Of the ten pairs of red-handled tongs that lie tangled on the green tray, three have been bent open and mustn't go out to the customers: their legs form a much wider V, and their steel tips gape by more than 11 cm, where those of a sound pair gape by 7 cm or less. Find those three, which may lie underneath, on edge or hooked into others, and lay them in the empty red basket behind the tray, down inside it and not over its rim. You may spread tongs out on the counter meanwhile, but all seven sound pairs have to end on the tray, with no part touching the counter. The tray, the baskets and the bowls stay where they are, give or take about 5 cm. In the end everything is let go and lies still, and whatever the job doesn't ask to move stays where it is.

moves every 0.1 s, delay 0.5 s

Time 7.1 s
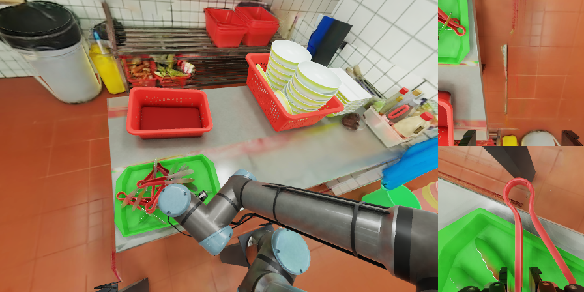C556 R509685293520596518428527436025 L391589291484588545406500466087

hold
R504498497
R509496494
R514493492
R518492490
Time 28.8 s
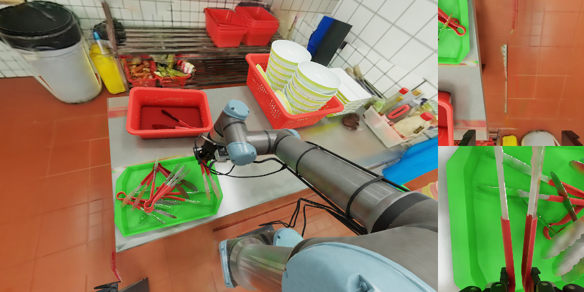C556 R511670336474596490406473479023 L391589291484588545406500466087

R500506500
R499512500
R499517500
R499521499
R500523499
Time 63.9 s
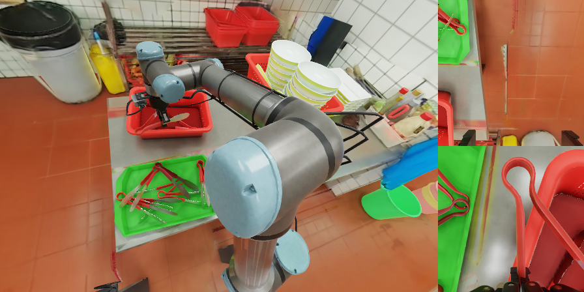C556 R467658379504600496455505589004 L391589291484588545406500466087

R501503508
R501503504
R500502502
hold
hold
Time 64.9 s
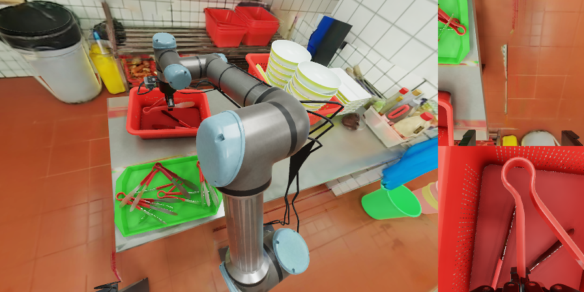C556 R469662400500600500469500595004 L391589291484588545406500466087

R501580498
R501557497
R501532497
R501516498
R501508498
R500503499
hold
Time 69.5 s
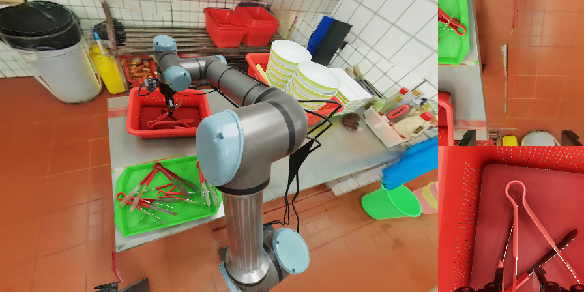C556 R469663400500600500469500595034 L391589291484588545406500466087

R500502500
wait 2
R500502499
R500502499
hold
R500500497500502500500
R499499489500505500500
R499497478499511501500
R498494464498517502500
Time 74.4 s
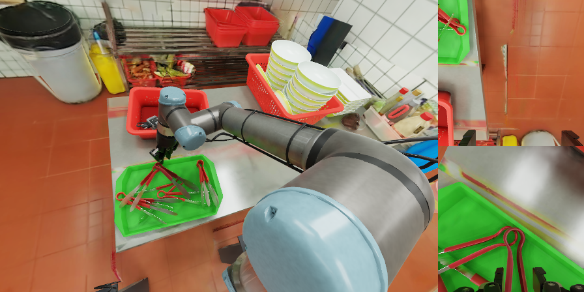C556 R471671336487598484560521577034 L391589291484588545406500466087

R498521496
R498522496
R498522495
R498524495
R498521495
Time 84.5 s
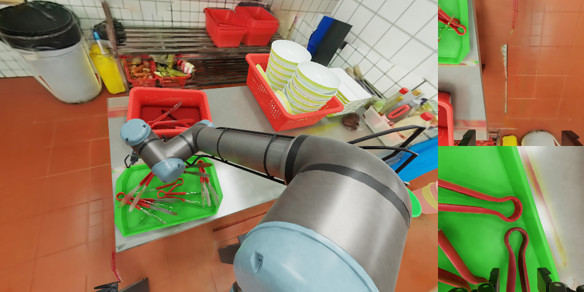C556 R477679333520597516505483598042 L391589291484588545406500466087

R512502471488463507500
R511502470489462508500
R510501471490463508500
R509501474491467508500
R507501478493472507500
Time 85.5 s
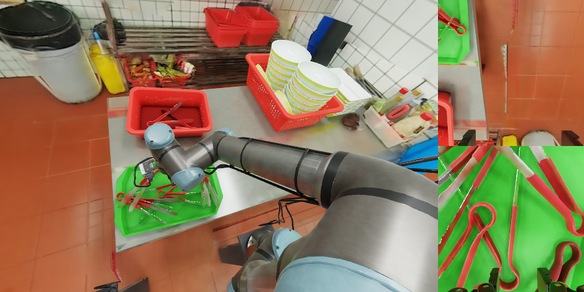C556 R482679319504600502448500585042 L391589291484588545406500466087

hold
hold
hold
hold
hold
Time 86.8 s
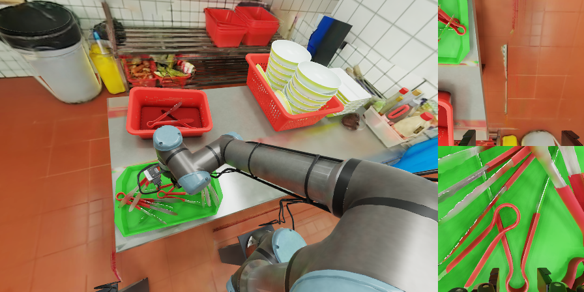C556 R483680317500600500438500579042 L391589291484588545406500466087

R499519499
R499520499
R499520500
R499518500
R499515500
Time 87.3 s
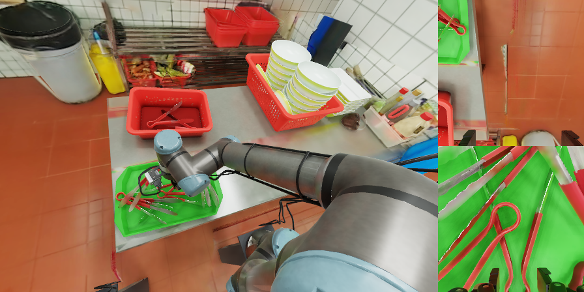C556 R483685317500600500438500579042 L391589291484588545406500466087

R499511499
R499507499
R499505499500500501460
R500503499500500501460
R500502500500500501460
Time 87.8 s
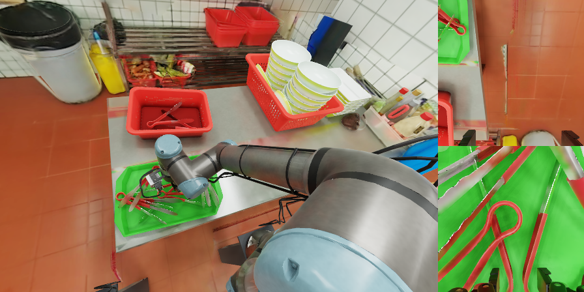C556 R483691317500600500438500579042 L391589291484588545406500466087

R500502500
R500501500500500500466
R501498500500500500471
R501498500500500500471
R501499500500500500471
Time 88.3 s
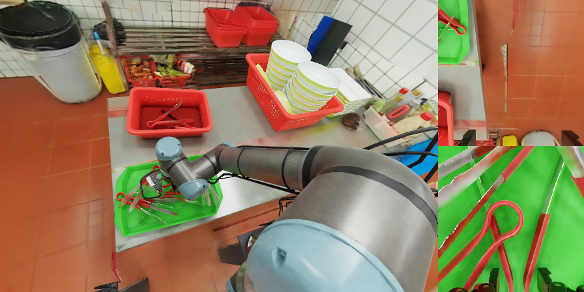C556 R483693317500600500438500579035 L391589291484588545406500466087

R503493498502503497490
R504488496503507494490
R506483494505511491490
R505484495504510492490
R505482494505511492490
R506480494505512492490
R506478493506514491490
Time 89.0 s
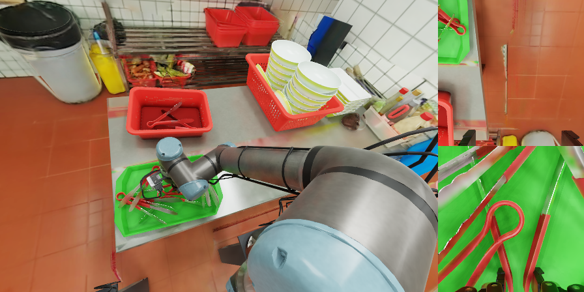C556 R483693316500600500439500580030 L391589291484588545406500466087

R505481495505511492490
R505481494505512492490
R506480494505512491490
R507478493505513490490
R506481494505511492490
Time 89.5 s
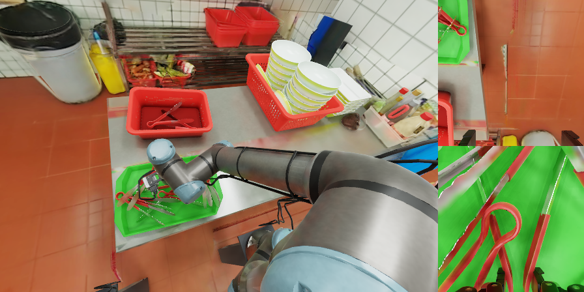C556 R485688314510599504449501586030 L391589291484588545406500466087

R507481495505512491490
R508480496506513491490
R510480496506514490490
R513480499506512490490
R515481501505509490490
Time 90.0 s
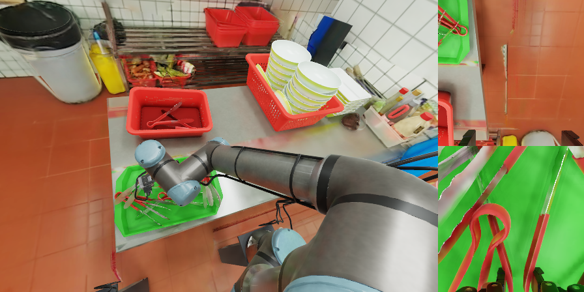C556 R487683312520598507461501592030 L391589291484588545406500466087

R518482503505506490490
R519483504504505490490
R520484505504504490490
R520484506504503490490
R521485507504503490490
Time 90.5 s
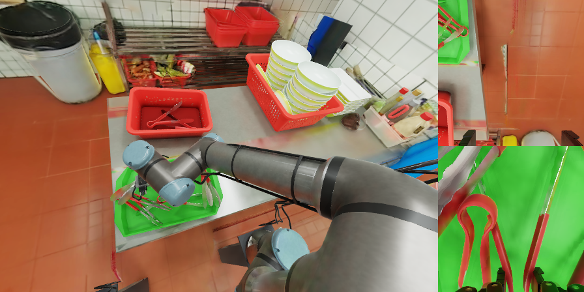C556 R491678311531595509474499596029 L391589291484588545406500466087

R521485508504503490490
R517488507503503492490
R518488507503503492490
R518488508503503492490
R520487508503503491490
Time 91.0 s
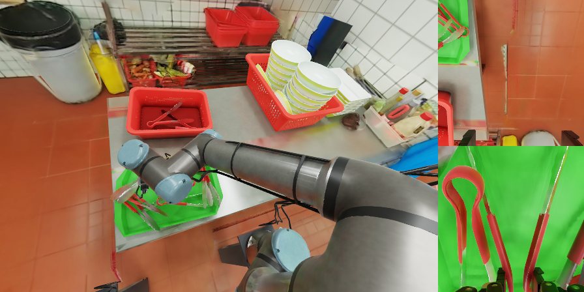C556 R497673312541591511478498598029 L391589291484588545406500466087

R521487508503503491490
R517488507503502492490
R517487508503502493490
R516486509503503493490
R516485510502503493490
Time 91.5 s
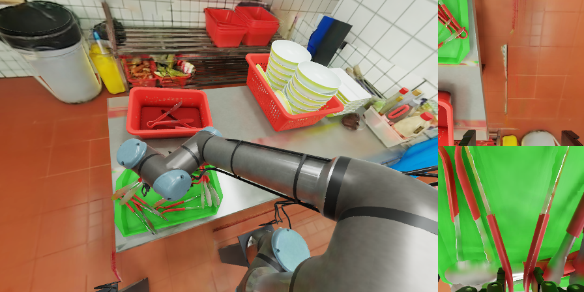C556 R502670314549586512481497598029 L391589291484588545406500466087

R516484511502503493490
R514486509502503495490
R511485511502502497490
R509483512501502499490
R507481513501502501490
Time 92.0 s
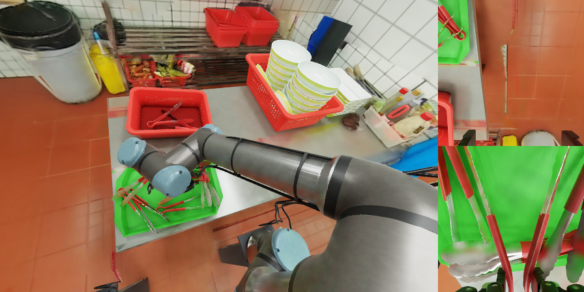C556 R508667316556582513483496598029 L391589291484588545406500466087

R506479514500502502490
R506479515500502503490
R505481513500502503490
R505481513500502503490
R505481513500502503490
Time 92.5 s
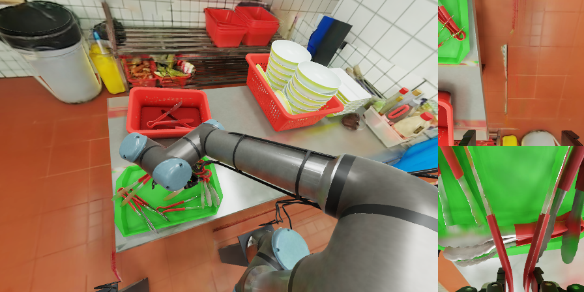C556 R511663320560579513486495599029 L391589291484588545406500466087

R505480514500502503490
R505479515500502503490
R505478515500502503490
R504480513500502503490
R504480513500502503490
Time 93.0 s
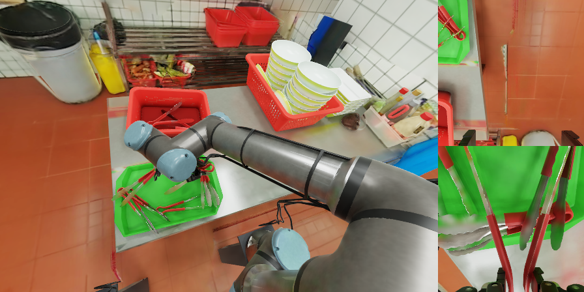C556 R513658323558581511488495599029 L391589291484588545406500466087

R504480513500502503490
R504480514499502503490
R505479515499503503490
R505479515499503503490
R505480513500502503490
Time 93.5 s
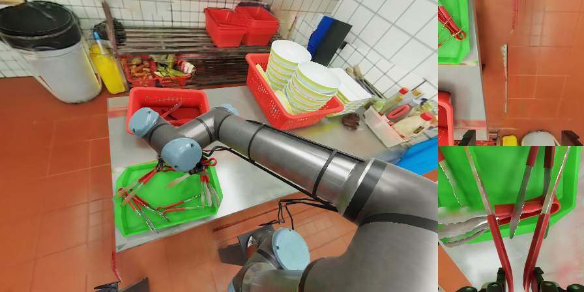C556 R514653328556583510490495599029 L391589291484588545406500466087

R503485510
R502489506
R501493504
R501495502
R500496501
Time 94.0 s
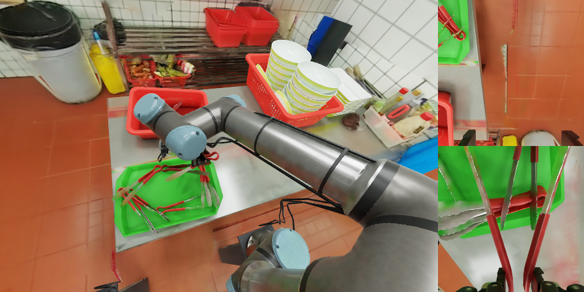C556 R516647332553584507493496600029 L391589291484588545406500466087

R500497501
R500497500
hold
hold
hold
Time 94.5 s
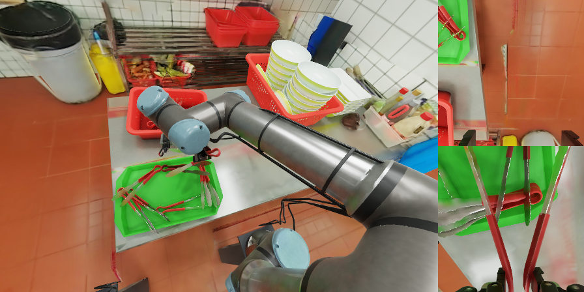C556 R516645333552585507494495600029 L391589291484588545406500466087

hold
hold
hold
R495501508499501502490
R481502530497503507490
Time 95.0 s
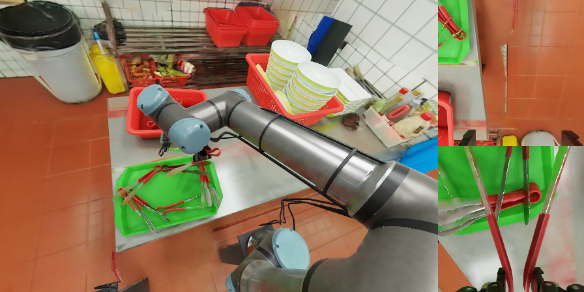C556 R516644333552585508494495600029 L391589291484588545406500466087

R462504564494505515490
R445507604493506525490
R452506593494505522490
R448508621495505528490
R463506593497504521490
R463508618498503525490
R467508633500503528490
R475507610501502522490
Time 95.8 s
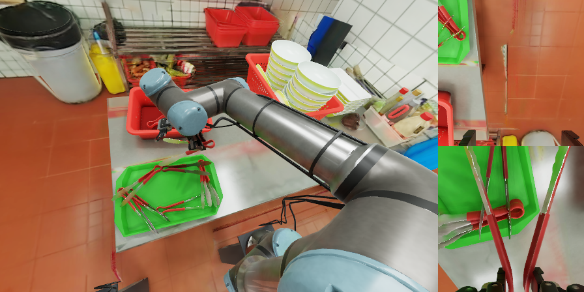C556 R507645349540592502498499600029 L391589291484588545406500466087

R482507611502501522490
R489506589502500517490
R494505564502500513490
R497503541501500508490
R498503522501500505490
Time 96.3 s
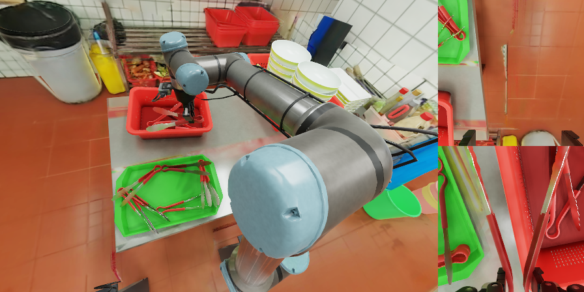C556 R495647384515599498502502600029 L391589291484588545406500466087

R499502511
R499502505
R500502503
hold
hold
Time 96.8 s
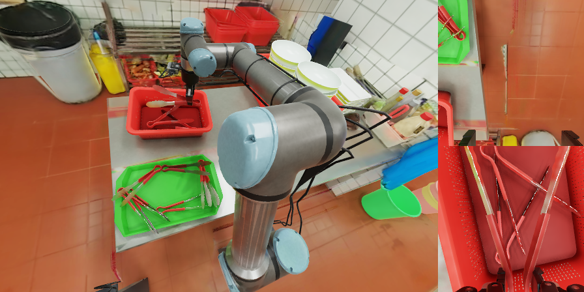C556 R492648404501600500502500600029 L391589291484588545406500466087

hold
hold
hold
R499519501
R499560502
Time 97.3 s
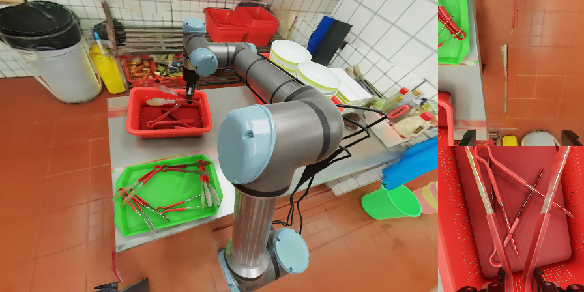C556 R492648406499600500502500600029 L391589291484588545406500466087

R499601500
R500610498
R501589496
R501559496
R501533496
R500516498
R500507498
R500503499
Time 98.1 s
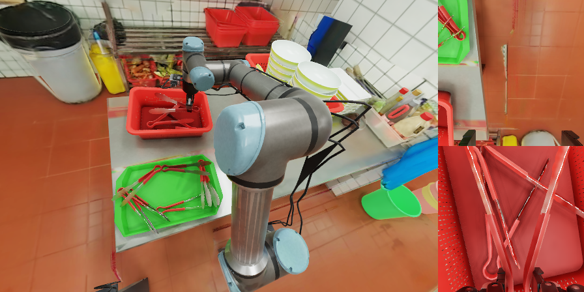C556 R492670407499600500502500600029 L391589291484588545406500466087

hold
hold
hold
hold
hold
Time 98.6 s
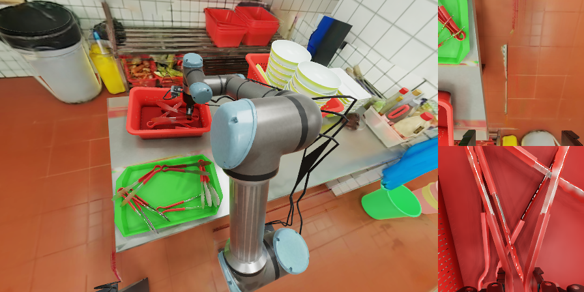C556 R492678406499600500502500600029 L391589291484588545406500466087

R500499500500500500522
R500499500500500500522
R500498500500500500522
R500498500500500500522
R500492500500500500521
R500486501500500500507
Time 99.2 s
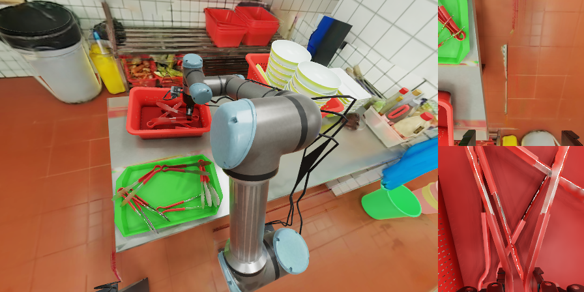C556 R492679406500600500502500600029 L391589291484588545406500466087

R500480501
R500477501
R500475500
R500475500
R500479500
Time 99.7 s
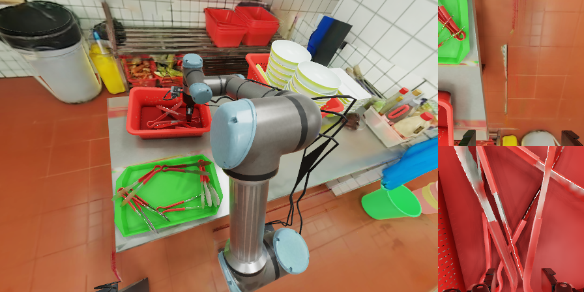C556 R492678406500600500502500600051 L391589291484588545406500466087

R501479499500500500507
R501479498500500500507
R502478497500500500507
R502477496500500500507
R503476496
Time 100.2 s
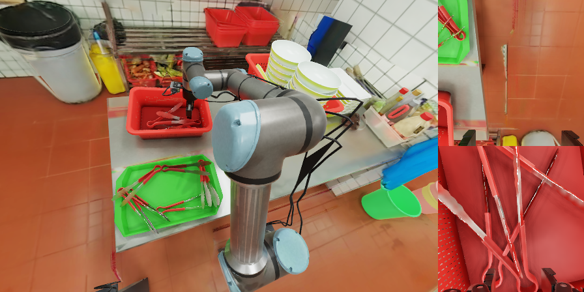C556 R492671406500600500502500600051 L391589291484588545406500466087

R502479497
R503479495501500500515
R504479494501500500515
R505479492501500500515
R506480492500500500515
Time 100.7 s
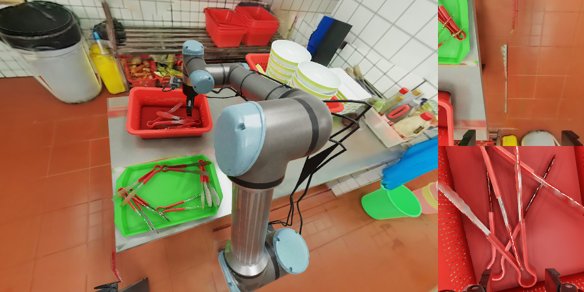C556 R492665405500600499502501600058 L391589291484588545406500466087

R507481490500500500524
R507480490500500500515
R507480490500500500515
R507480489500500500515
R506485492500500500509
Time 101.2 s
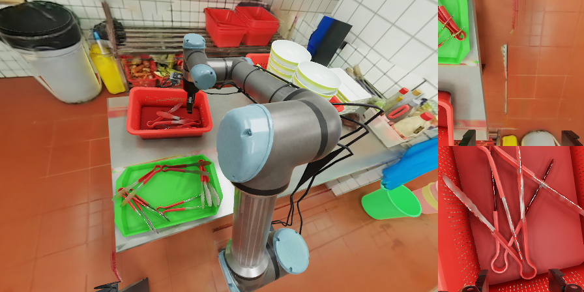C556 R493658403500600500502500600073 L391589291484588545406500466087

R505490494
R503494497
R502497498
R502499499
hold
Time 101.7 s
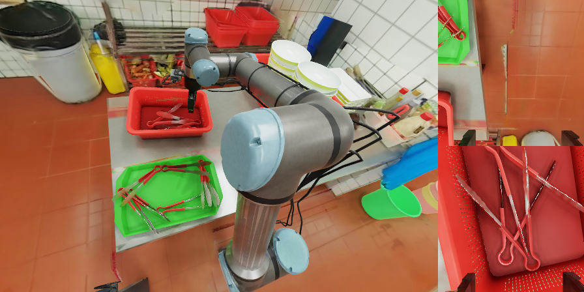C556 R495652400500600500502500600088 L391589291484588545406500466087

hold
hold
hold
hold
hold
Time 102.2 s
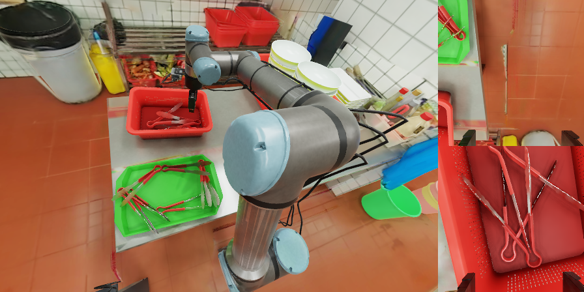C556 R495651399500600500502500600088 L391589291484588545406500466087

hold
hold
hold
hold
hold
